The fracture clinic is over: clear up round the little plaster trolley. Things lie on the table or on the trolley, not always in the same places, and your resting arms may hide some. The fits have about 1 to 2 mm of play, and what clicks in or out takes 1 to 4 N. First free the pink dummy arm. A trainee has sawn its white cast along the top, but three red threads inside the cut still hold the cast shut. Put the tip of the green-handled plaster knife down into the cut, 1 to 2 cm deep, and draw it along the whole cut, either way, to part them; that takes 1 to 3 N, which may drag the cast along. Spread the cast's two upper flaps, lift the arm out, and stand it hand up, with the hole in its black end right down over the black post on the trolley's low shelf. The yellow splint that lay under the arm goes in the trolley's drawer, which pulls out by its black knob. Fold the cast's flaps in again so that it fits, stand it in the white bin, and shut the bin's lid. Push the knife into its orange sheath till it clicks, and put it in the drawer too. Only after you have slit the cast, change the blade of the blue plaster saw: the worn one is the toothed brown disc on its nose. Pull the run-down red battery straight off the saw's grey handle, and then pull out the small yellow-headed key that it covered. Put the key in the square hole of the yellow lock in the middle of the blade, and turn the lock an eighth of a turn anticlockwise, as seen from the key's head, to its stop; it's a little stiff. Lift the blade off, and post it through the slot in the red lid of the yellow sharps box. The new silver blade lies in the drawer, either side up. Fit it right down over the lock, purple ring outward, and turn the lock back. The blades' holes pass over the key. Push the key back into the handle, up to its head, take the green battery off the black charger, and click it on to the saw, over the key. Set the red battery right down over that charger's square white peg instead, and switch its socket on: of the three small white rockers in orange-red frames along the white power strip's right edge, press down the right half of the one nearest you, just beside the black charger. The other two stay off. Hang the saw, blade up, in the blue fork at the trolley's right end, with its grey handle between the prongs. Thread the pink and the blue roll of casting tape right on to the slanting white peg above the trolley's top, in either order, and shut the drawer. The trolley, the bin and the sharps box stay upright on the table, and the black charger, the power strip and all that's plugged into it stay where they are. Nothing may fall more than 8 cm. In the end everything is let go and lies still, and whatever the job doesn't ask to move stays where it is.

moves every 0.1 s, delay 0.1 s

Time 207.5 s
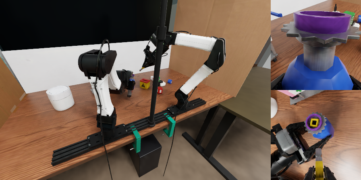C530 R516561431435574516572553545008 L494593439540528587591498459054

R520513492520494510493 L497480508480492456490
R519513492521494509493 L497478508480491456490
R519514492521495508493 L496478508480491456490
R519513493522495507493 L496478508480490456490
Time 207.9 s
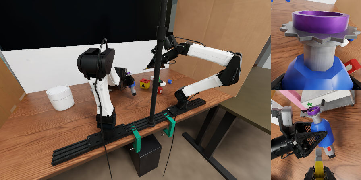C530 R523560428422555530560550563008 L493591441542532585585453476054

R518512493523496507493 L496478509480490456490
R513512495519496505493 L496479508479490456490
R509513496515496502493 L496480508478490457490
R502514499508497500493 L497482508477489457490
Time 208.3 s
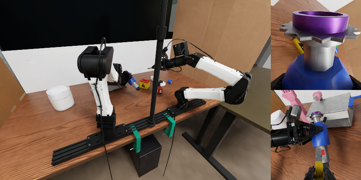C530 R531560426416535541553539576008 L491588444545533583559419500054

R497514499503497498493 L497482508477489457490
R493514502499498498493 L496483508476489457490
R491514504498499498493 L495486509475489458490
R488517506497499497493 L497489507479491464490
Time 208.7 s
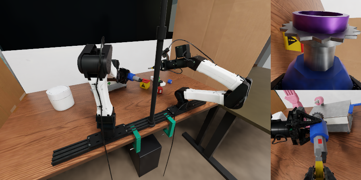C530 R531559425414530542551534579008 L489583447548534581521406527054

R487521508496500497493 L499493506482492469490
R485523510495501496493 L500498503487496479490
R485523511495502496493 L500500502491498487490
R484523511495502497493 L500501501495499493490
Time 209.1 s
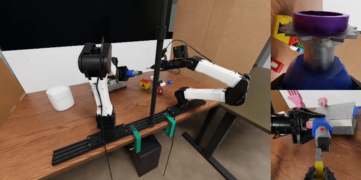C530 R527560426413529540548532581008 L488581448550533580493410542054

R485524511495503497493 L500500501498500496490
R488523509494503497493
R491522508494503496493
R494519506495502497493
